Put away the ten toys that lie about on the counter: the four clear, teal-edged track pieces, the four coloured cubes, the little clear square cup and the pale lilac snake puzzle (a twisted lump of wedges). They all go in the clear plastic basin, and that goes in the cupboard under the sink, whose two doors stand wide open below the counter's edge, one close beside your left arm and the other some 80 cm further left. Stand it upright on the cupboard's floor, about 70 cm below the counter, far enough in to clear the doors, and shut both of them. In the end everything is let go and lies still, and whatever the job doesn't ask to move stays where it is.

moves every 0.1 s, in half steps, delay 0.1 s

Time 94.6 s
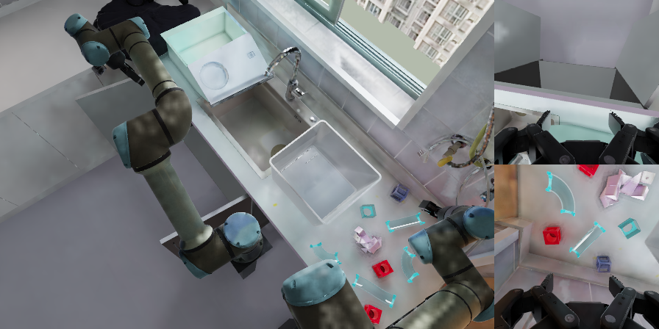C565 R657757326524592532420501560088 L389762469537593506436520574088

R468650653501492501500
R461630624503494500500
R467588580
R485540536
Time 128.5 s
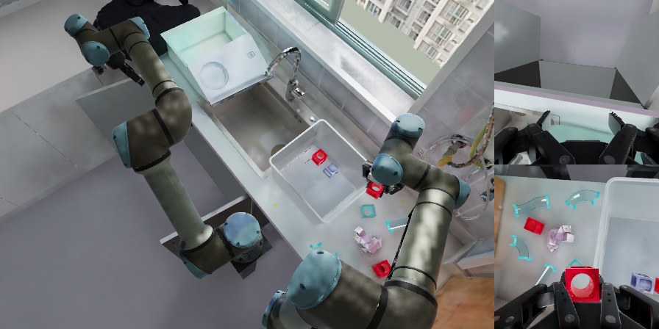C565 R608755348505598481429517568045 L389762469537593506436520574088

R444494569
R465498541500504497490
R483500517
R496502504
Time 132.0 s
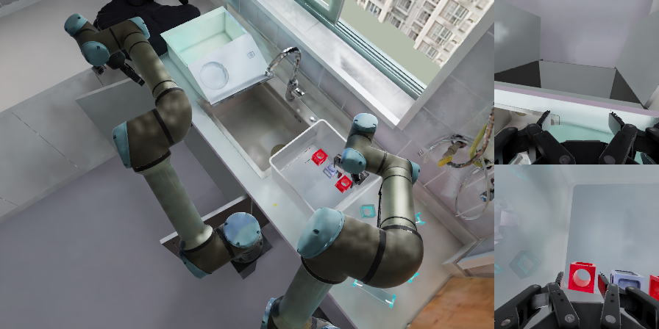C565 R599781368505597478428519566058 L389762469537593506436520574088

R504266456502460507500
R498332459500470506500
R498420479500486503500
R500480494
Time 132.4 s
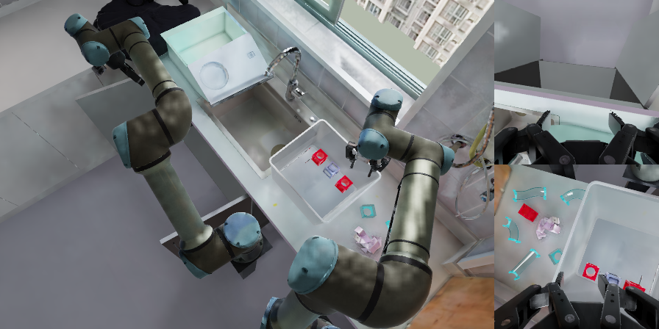C565 R599750362506598479416516552058 L389762469537593506436520574088

hold
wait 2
R504502496500498500500
R511506489501494501500
R524512476501488501500
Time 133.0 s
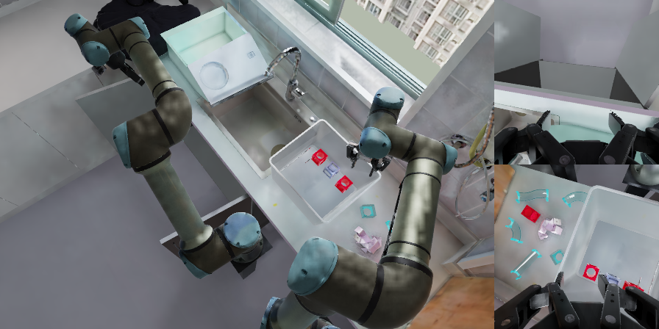C565 R599749361506598479415516551058 L389762469537593506436520574088

R535520461500484503500
R543526447499478504500
R550532434500474506500
R554536424500470506500
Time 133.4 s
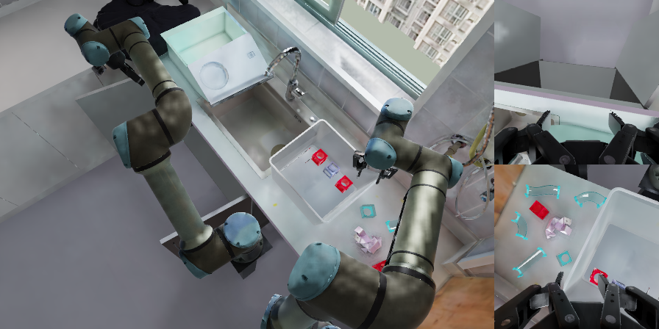C565 R607753352506598480409513539058 L389762469537593506436520574088

R555540414500468506500
R554544405499464507500
R550548398499462507500
R544552392499462507500
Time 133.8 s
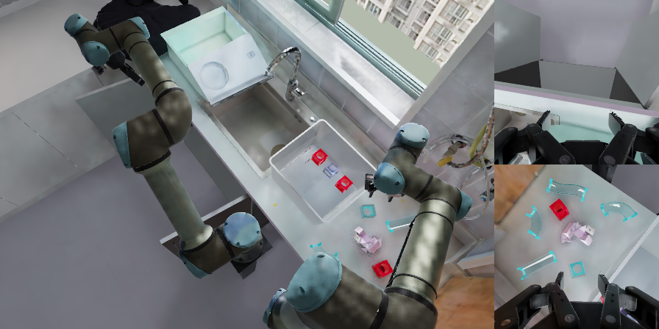C565 R615760338506598481403510521058 L389762469537593506436520574088

R537554391497462506500
R530554389497460506500
R523554391497460506500
R514552394497462506500
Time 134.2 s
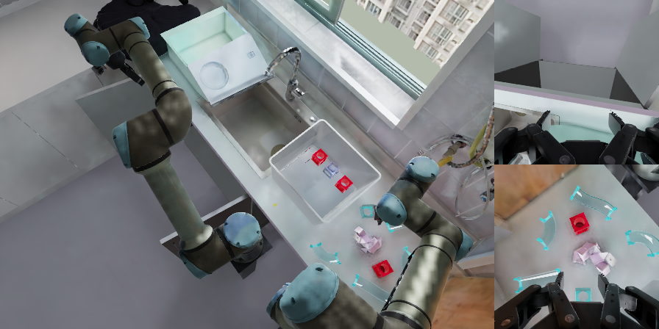C565 R622769318506598481400506496058 L389762469537593506436520574088

R506550400497466506500
R499546409497468506500
R496544418499472504500
R495538431497476503500
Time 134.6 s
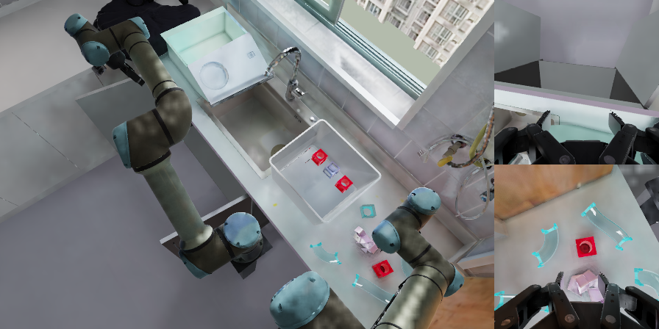C565 R623779299507598481404502473058 L389762469537593506436520574088

R494532444497480503500
R494522458497484503500
R495514473499490501500
R497506489
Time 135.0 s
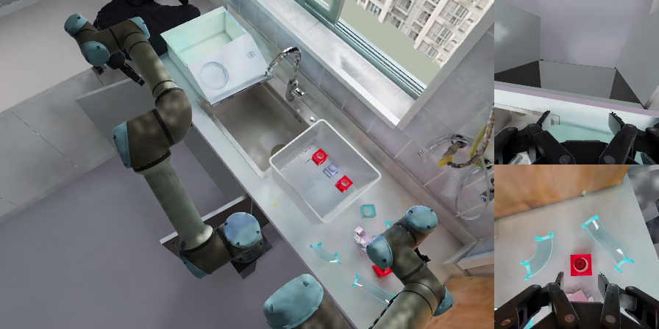C565 R622784291507598481407500463058 L389762469537593506436520574088

R500504497
hold
hold
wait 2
R499512496500498500514
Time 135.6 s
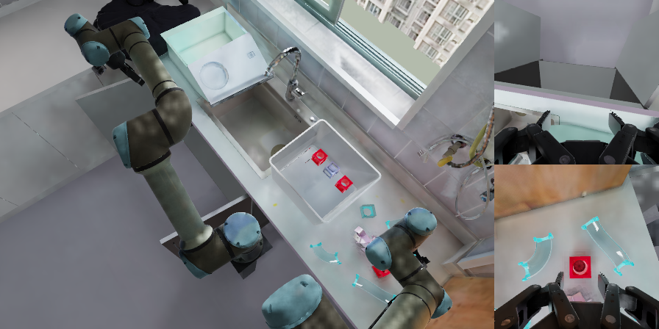C565 R622784291508598481407500462058 L389762469537593506436520574088

R501524493500498500514
R501532490500496500514
R503532491
R500532492500496500500
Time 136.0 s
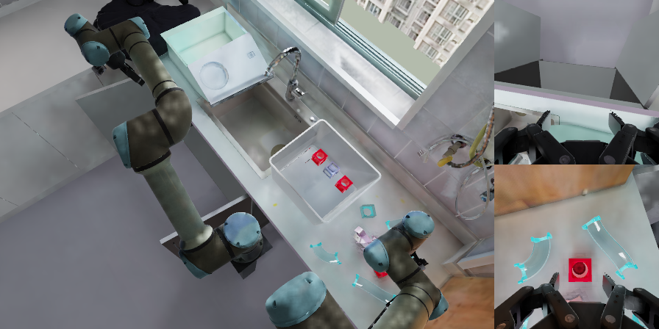C565 R622788289508598481408500461071 L389762469537593506436520574088

R501530493
R501530493
R501532493
R501534493
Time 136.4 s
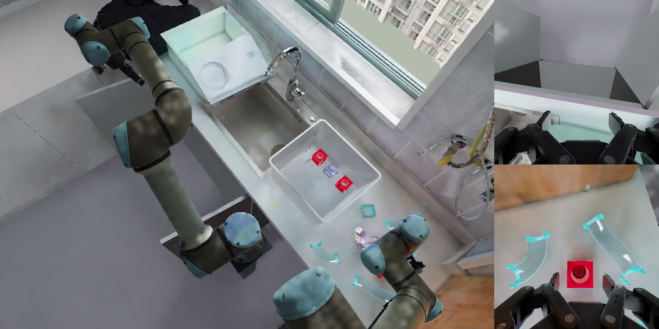C565 R622794288509598481408500460071 L389762469537593506436520574088

R501532493
R503528494
R503526494
R503522494
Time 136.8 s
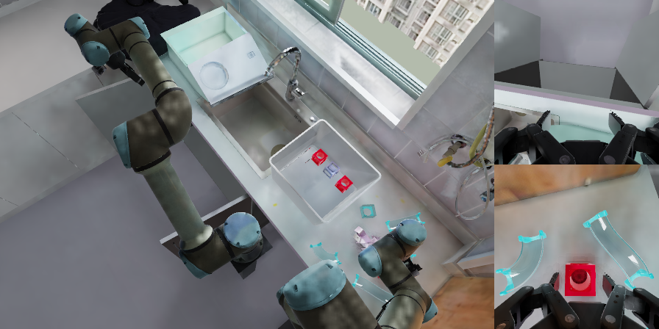C565 R623799287509598481408500460071 L389762469537593506436520574088

R501518496
R500512497
R501508499500498500460
R501502499500498500460
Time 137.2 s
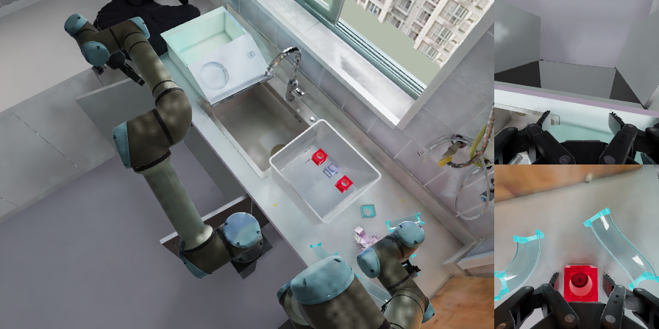C565 R623802286509598481409500460071 L389762469537593506436520574088

R500500500500498500460
R500500500500500500460
R500500500500500500460
R500500500500500500460
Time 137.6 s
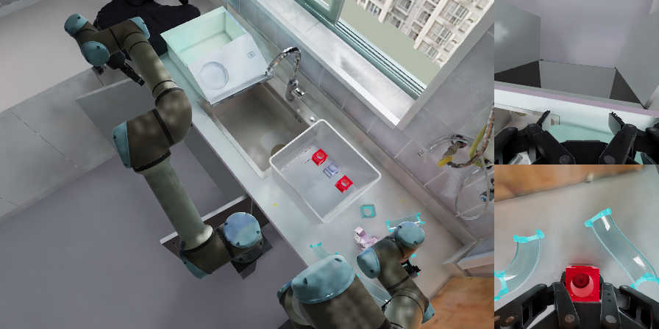C565 R623802286509598481409500459045 L389762469537593506436520574088

R500500500500500500460
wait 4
R499488501
R497476503
R499466504
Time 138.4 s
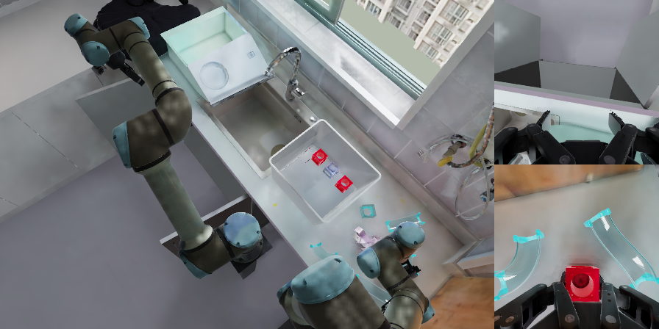C565 R623801286508598481409500459045 L389762469537593506436520574088

R499466504
R501466504
R500472503
R500484503
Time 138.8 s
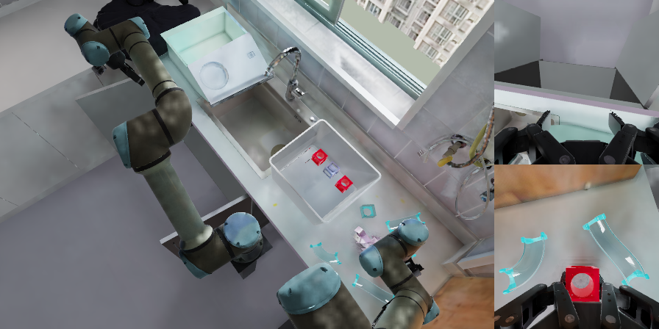C565 R622796287508598481409500459045 L389762469537593506436520574088

R500494503
hold
hold
hold
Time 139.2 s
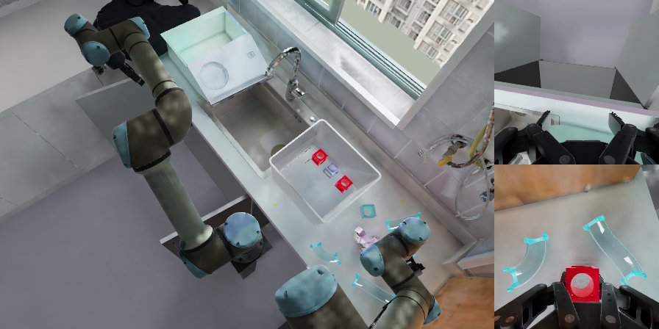C565 R623794287509598481409500459045 L389762469537593506436520574088

hold
R499494507
R496474524500504500490
R492446548501506499490
R484412574501508499490
R467386588503510497490
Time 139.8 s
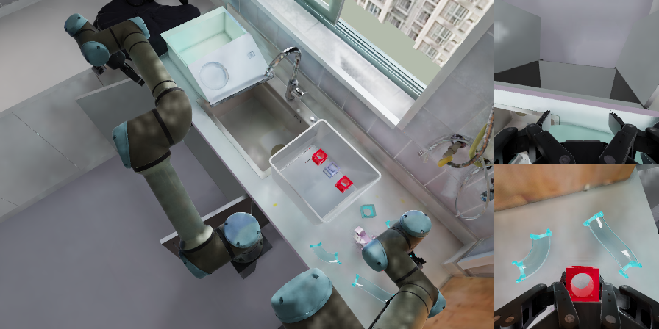C565 R621786294508598481408501462045 L389762469537593506436520574088

R449364595503512497490
R429348590501514496490
R413340580501512496490
R400340562501512496490
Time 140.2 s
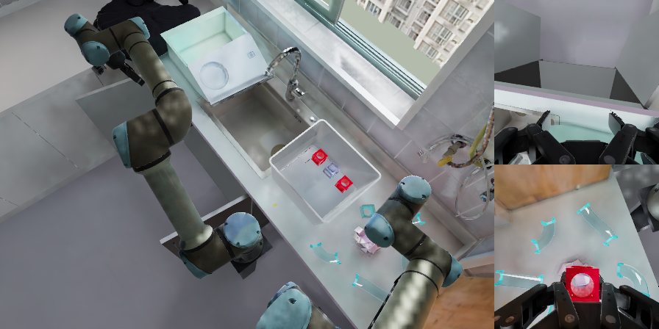C565 R612764309509598481405502468045 L389762469537593506436520574088

R399350544501512496490
R406370525501510499490
R424398512501508499490
R451436502
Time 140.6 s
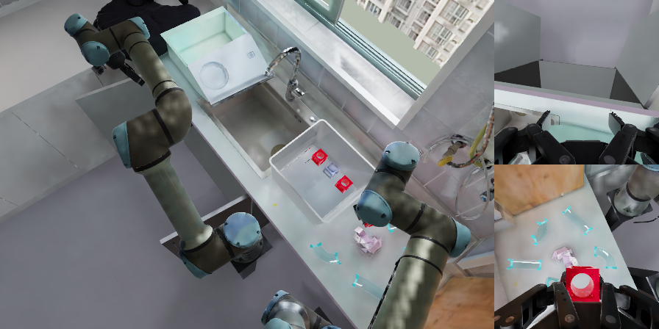C565 R592735317509598481403504475045 L389762469537593506436520574088

R477472500
R494492500
hold
hold
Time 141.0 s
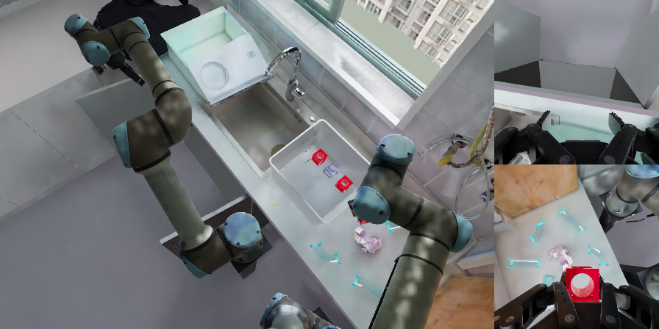C565 R590732317509598481403505476045 L389762469537593506436520574088

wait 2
R500504511
R502518544500494500490
R503542589499488501490
R497570634499480501490
R485600667499474501490
R467630686500470503490
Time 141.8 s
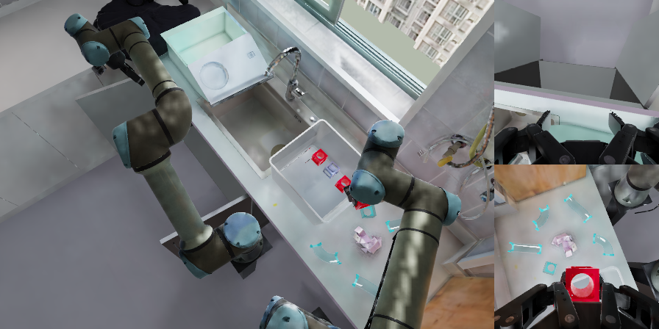C565 R590740334510598482405504468045 L389762469537593506436520574088

R447656692499468504490
R426676685497470503490
R409688668497470503490
R403686640497472503490
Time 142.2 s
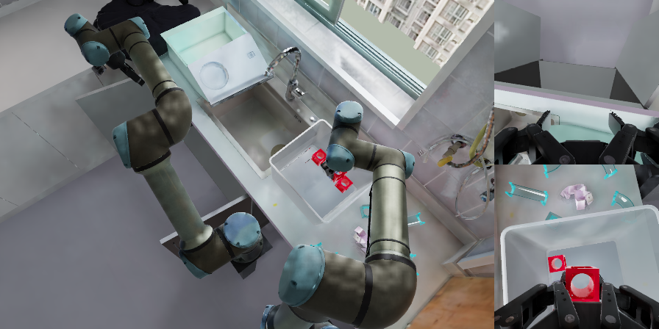C565 R579769368512598483413502450045 L389762469537593506436520574088

R407670607497474503490
R420636576499480501490
R447590543499488501490
R478540517
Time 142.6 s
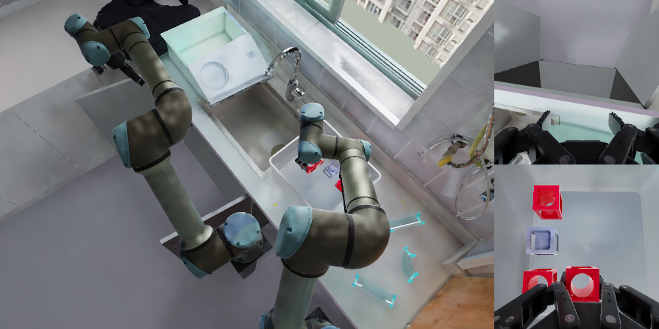C565 R564797387513598484421500438045 L389762469537593506436520574088

R496512504
hold
hold
hold
R500500500500500500514
